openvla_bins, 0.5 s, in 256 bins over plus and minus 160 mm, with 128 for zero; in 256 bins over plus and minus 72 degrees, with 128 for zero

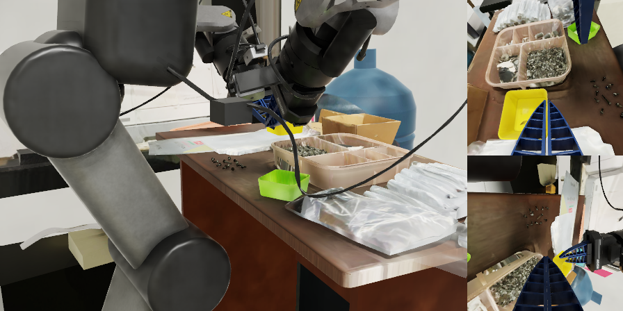R 68 -61 878, -29 47 83, -27 -88 40, 0. L 79 -64 1007, 40 79 -47, -90 23 -37, 2. Camera 267, 0 -96 -26

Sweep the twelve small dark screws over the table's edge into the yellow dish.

128 128 128 128 128 128 0 59 143 94 128 128 128 0
